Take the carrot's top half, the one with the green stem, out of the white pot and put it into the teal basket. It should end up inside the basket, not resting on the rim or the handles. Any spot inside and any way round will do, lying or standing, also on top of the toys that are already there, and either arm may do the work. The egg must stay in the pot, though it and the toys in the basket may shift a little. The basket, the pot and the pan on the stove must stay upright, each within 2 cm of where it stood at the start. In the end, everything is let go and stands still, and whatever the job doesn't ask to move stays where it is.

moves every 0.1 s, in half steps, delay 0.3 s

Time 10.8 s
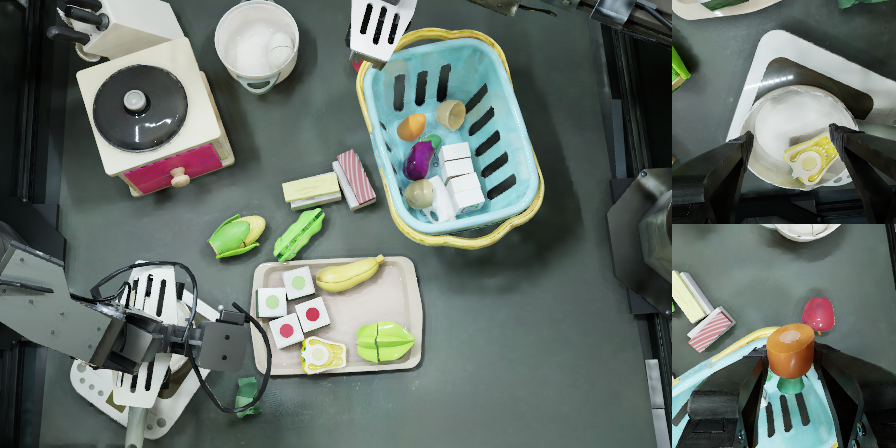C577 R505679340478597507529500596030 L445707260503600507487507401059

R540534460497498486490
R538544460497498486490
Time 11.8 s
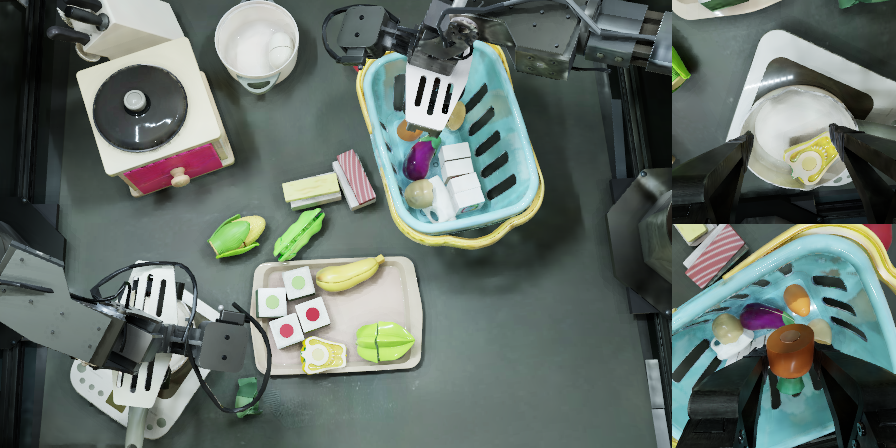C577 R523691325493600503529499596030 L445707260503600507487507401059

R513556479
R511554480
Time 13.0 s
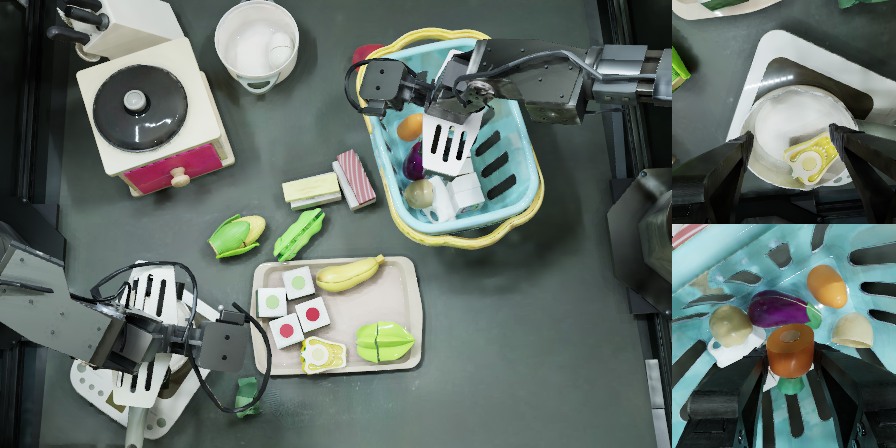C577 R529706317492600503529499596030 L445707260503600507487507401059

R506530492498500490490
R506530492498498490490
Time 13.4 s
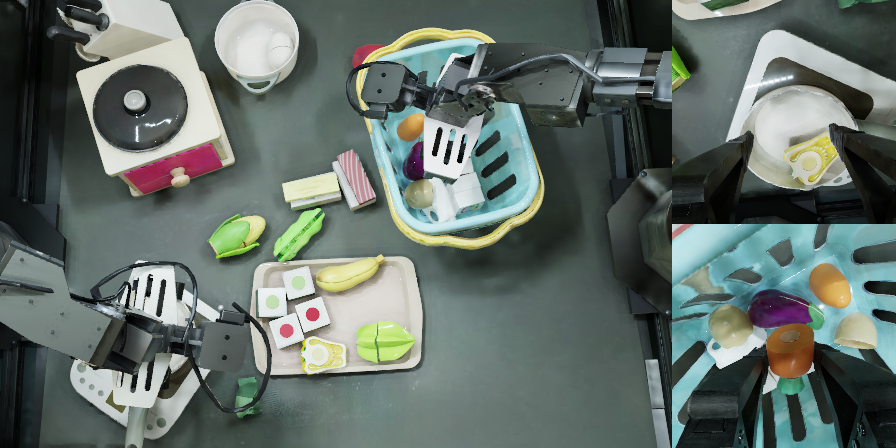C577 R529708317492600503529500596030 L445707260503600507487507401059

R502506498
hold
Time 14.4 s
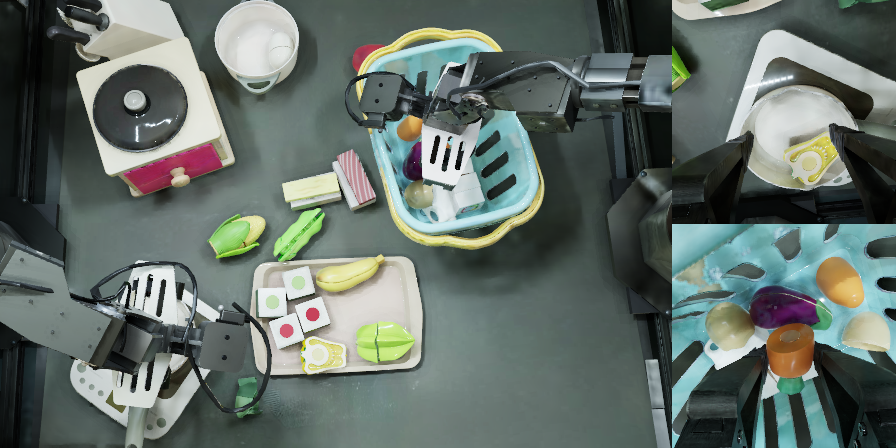C577 R530711316495600502528500596036 L445707260503600507487507401059

hold
hold
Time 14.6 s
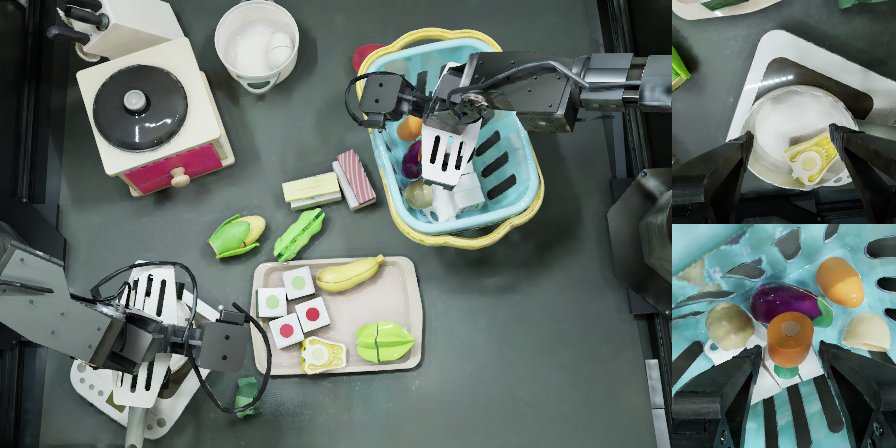C577 R530711316495600502528500596043 L445707260503600507487507401059

R502482500
R502462500
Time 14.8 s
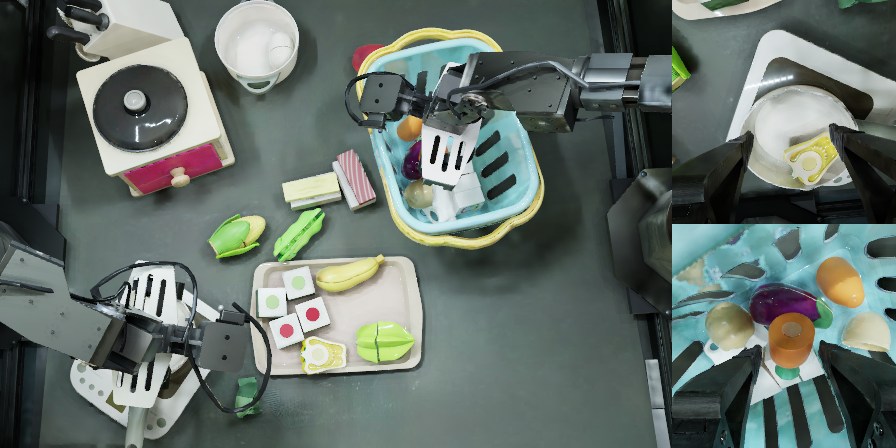C577 R530711316495600502528500596043 L445707260503600507487507401059

R500424502
R492390504
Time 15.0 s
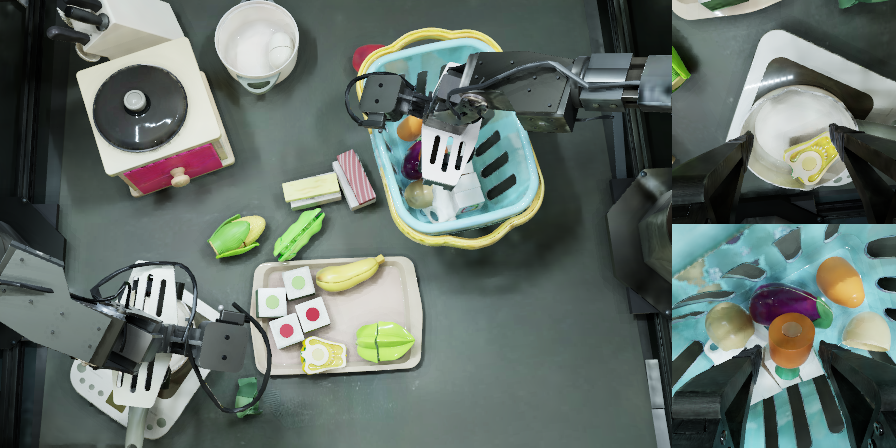C577 R530711315496600502528500596043 L445707260503600507487507401059

R492370504502500506511
R494366502502500506511
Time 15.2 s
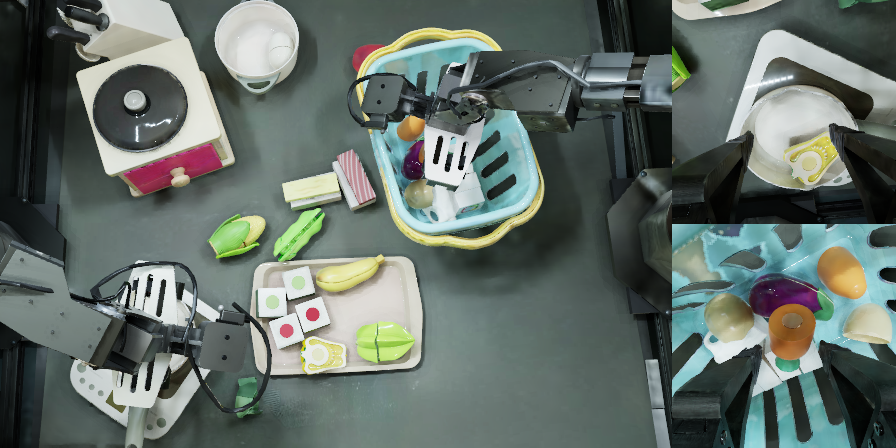C577 R532711315498600501528500596043 L445707260503600507487507401059

R496384502502500506511
R496402502502500506506
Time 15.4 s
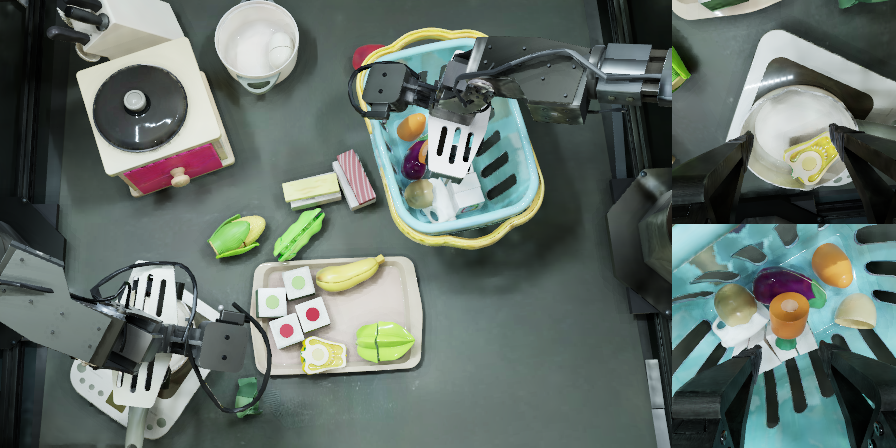C577 R532701315499600501528500596045 L445707260503600507487507401059

R494436502502500506500
R494460502502500506500
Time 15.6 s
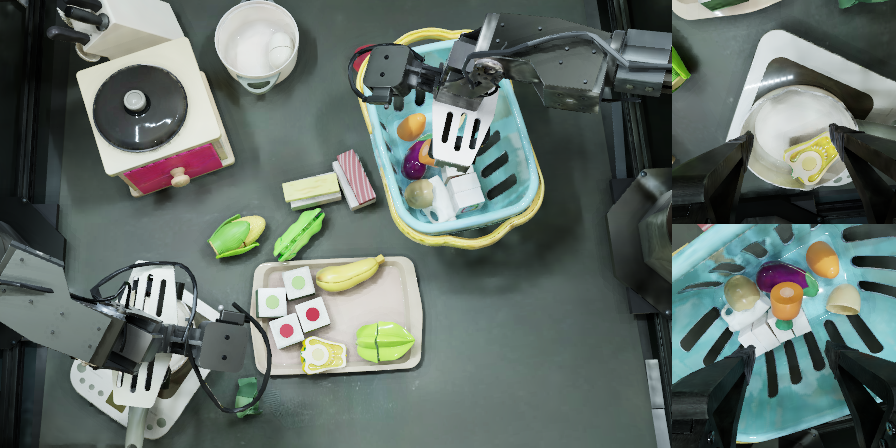C577 R532693315499600501528499596053 L445707260503600507487507401059

R494476502502500506500
R492480502502500506500
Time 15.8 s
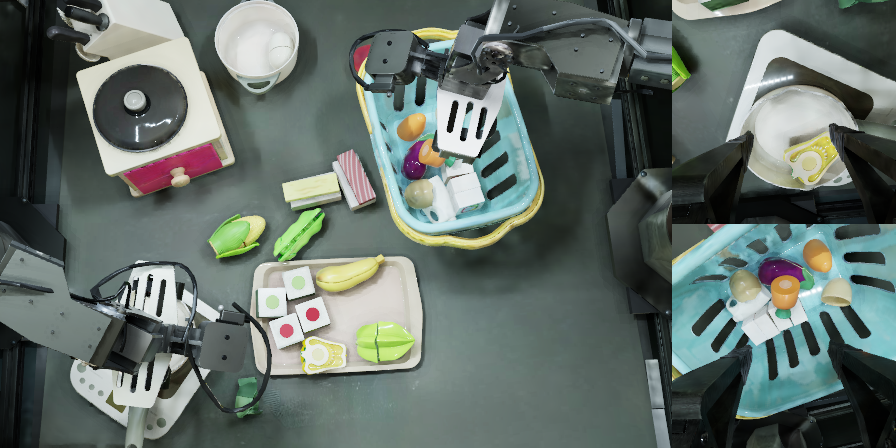C577 R532685315499600501528499596058 L445707260503600507487507401059

R492480502502500508500
R492480502502500508500
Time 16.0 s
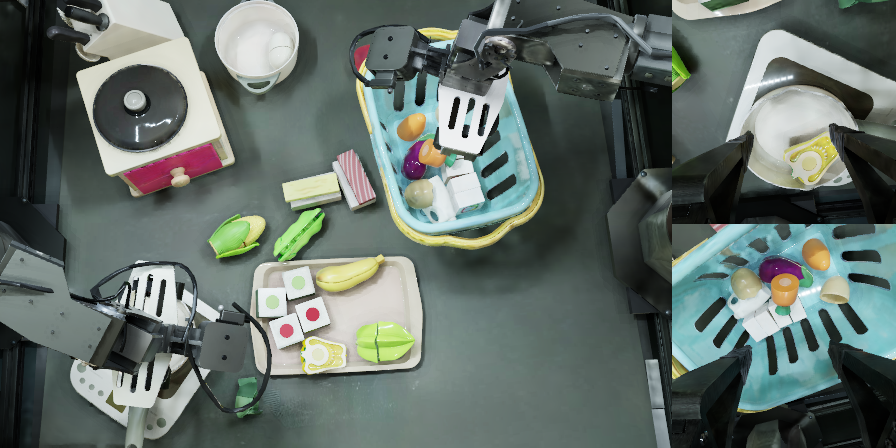C577 R532684315499600501528499596058 L445707260503600507487507401059

R494484502
R496490502
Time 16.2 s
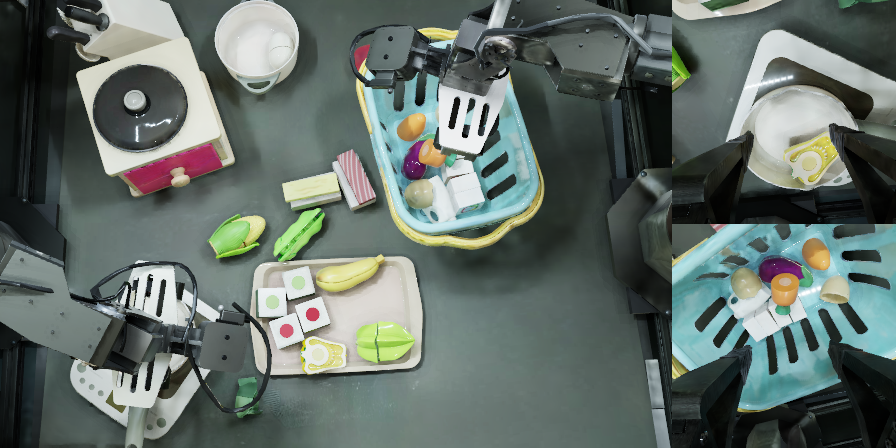C577 R532683315499600501528499596058 L445707260503600507487507401059

R498496502
hold
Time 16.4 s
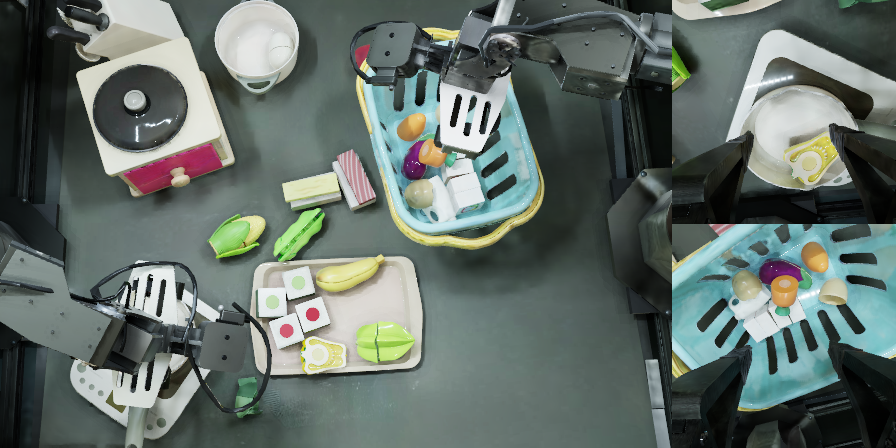C577 R532682315497600502528499596058 L445707260503600507487507401059

hold
hold
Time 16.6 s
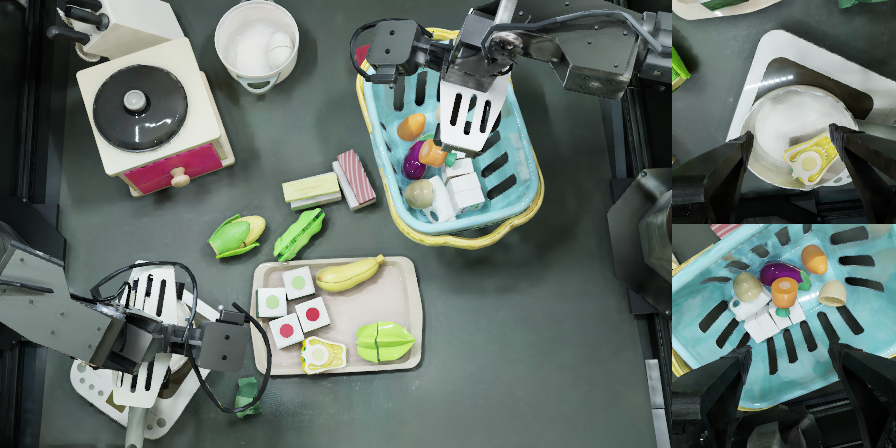C577 R531681315496600502528499596058 L445707260503600507487507401059

hold
hold
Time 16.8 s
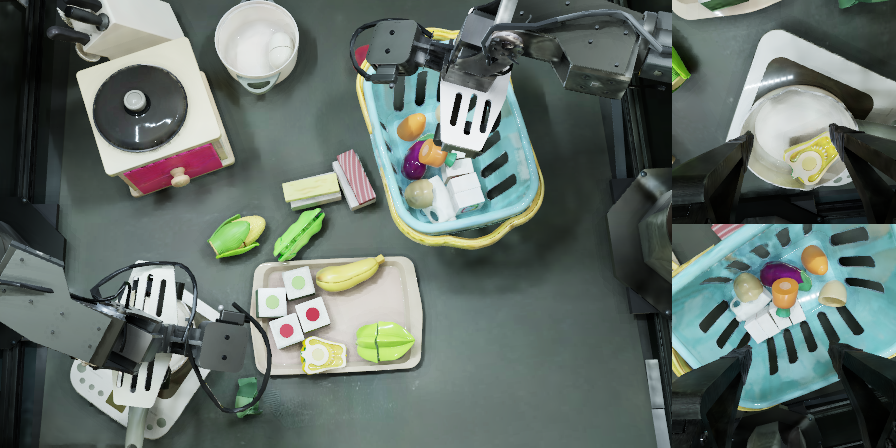C577 R531681315496600502528499596058 L445707260503600507487507401059

hold
hold
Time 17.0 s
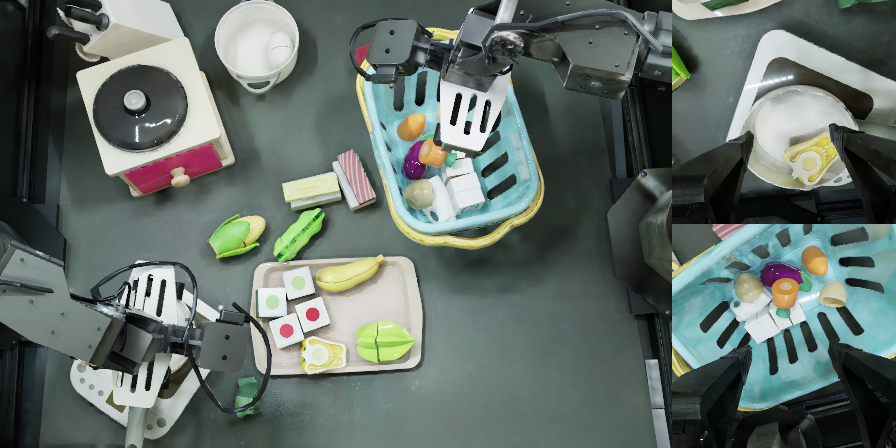C577 R531681315496600502528499596058 L445707260503600507487507401059

hold
hold
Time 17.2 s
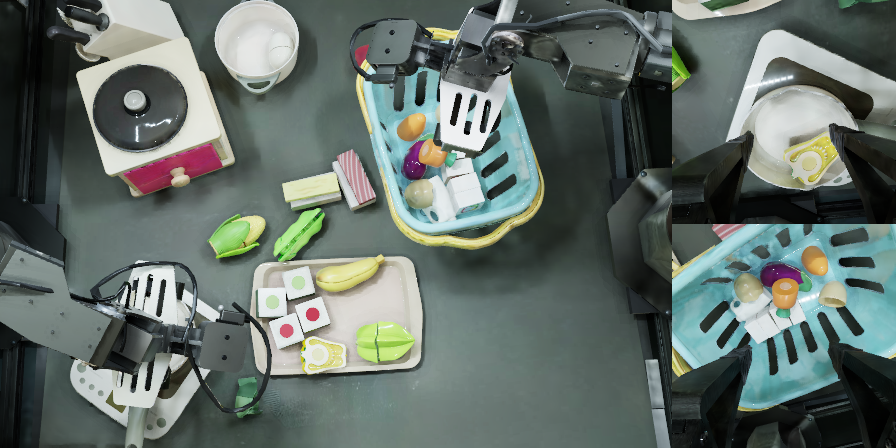C577 R531681315496600502528499596058 L445707260503600507487507401059

hold
hold
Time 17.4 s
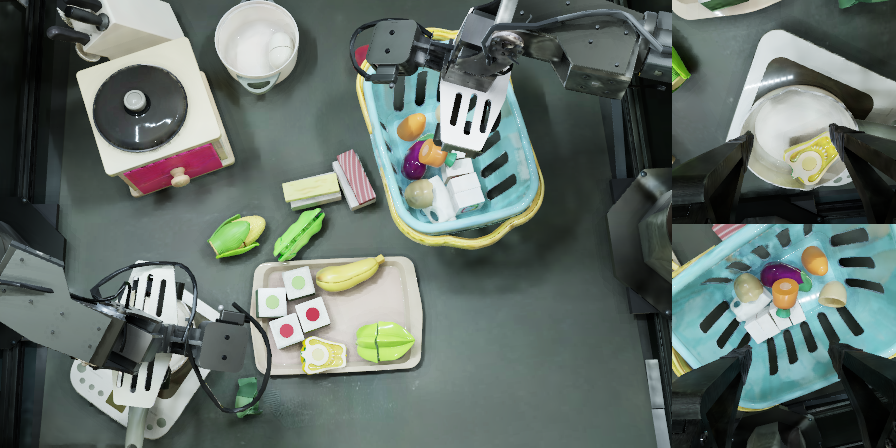C577 R531681315496600502528499596058 L445707260503600507487507401059

hold
hold
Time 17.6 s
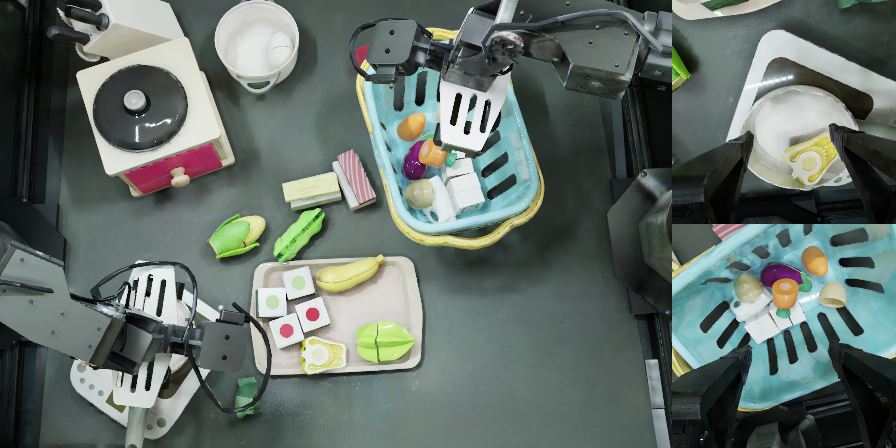C577 R531681315496600502528499596058 L445707260503600507487507401059

done
